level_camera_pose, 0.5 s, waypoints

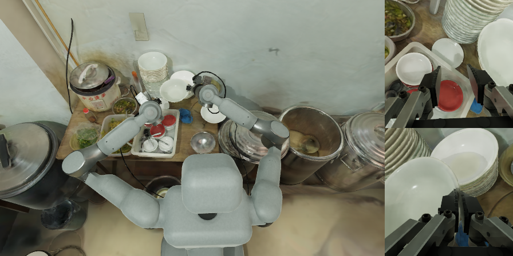R -38 953 870, -35 63 69, 91 40 10, 8. L -223 925 730, -11 72 69, 79 -36 50, 33. Camera 1189, -1 85 52, 100 1 0
R490738467465563569591540510008 L444731433489572569579464550033

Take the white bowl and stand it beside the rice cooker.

R484738459462563568591540513000 L444731432489571569579464549032
